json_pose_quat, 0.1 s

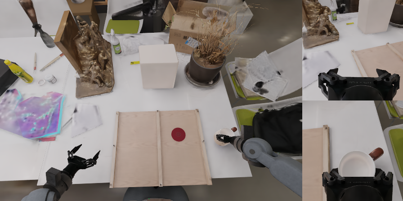R 391 -388 98, 43 -2 -90, -8 -100 -1, 85. L 299 334 200, 78 -24 -58, -28 -96 1, 102. Camera 151 16 1000, 46 2 -89, 2 -100 -2
{"right": {"position": [0.391, -0.388, 0.098], "rotation": [0.001, 0.975, -0.039, 0.219], "gripper": 0.085}, "left": {"position": [0.299, 0.334, 0.200], "rotation": [0.070, 0.881, -0.126, 0.451], "gripper": 0.102}}

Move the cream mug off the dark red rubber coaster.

{"right": {"position": [0.386, -0.408, 0.081], "rotation": [0.005, 0.975, -0.041, 0.218], "gripper": 0.044}}
